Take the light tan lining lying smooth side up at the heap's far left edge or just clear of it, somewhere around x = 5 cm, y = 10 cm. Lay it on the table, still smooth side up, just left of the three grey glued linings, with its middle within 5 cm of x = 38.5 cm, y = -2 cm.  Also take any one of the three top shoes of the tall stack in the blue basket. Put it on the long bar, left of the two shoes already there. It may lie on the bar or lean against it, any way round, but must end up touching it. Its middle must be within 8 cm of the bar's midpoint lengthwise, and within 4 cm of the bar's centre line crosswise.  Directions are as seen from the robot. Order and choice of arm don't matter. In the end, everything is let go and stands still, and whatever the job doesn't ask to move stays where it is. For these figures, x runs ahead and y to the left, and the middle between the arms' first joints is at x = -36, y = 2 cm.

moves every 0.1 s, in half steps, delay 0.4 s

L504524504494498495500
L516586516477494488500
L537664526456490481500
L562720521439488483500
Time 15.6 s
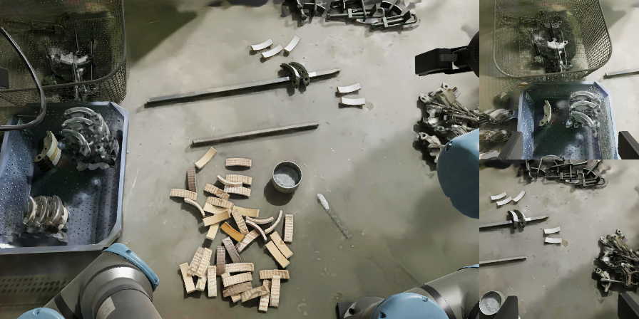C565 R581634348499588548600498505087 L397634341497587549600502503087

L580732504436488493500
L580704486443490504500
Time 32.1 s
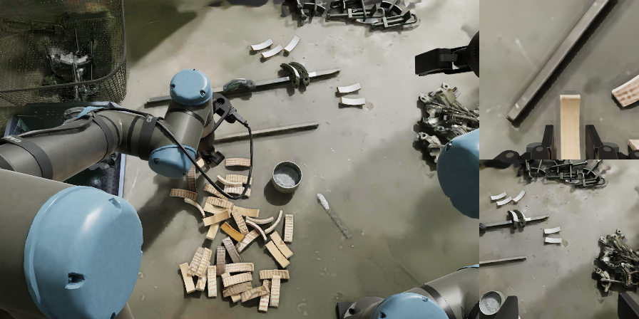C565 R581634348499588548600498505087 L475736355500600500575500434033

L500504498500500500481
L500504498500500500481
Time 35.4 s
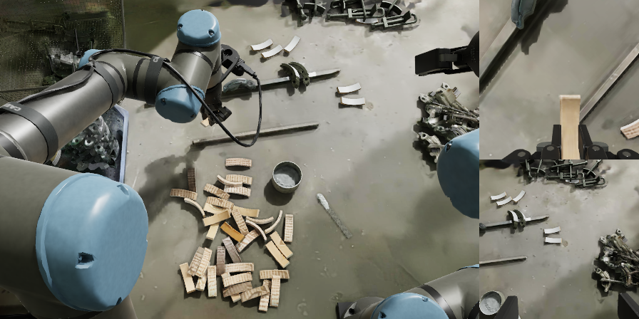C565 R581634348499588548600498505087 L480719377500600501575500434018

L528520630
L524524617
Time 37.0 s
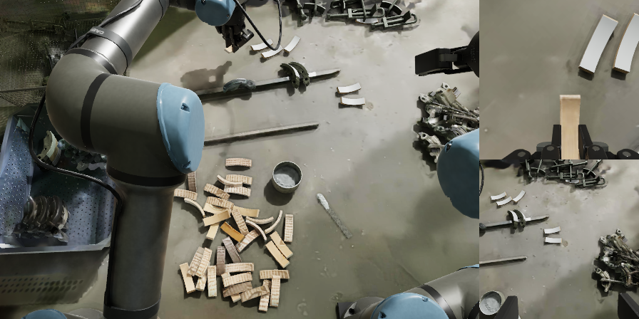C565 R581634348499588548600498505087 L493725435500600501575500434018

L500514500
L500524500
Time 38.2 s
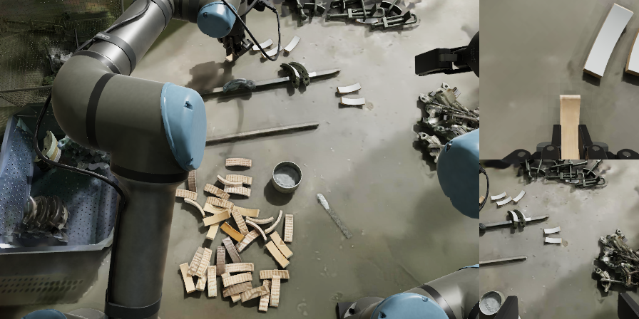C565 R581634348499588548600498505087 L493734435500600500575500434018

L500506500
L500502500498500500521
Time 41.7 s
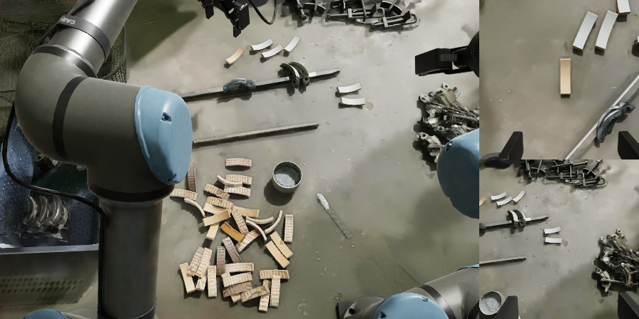C565 R581634348499588548600498505087 L488701430500600500575500434087

hold
hold
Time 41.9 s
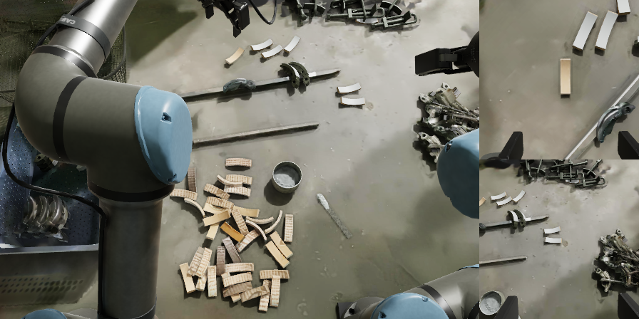C565 R581634348499588548600498505087 L488701430500600500575500434087

hold
hold
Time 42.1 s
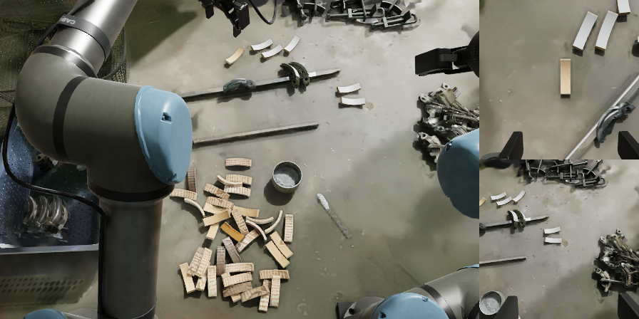C565 R581634348499588548600498505087 L488701430500600500575500434087

hold
hold
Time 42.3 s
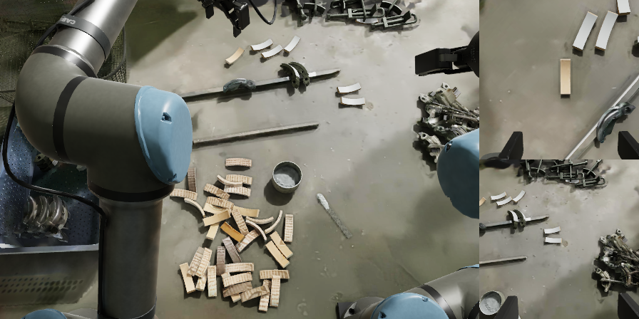C565 R581634348499588548600498505087 L488701430500600500575500434087

hold
hold
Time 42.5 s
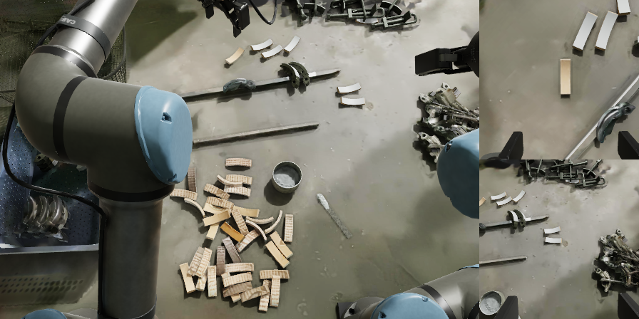C565 R581634348499588548600498505087 L488701430500600500575500434087

done
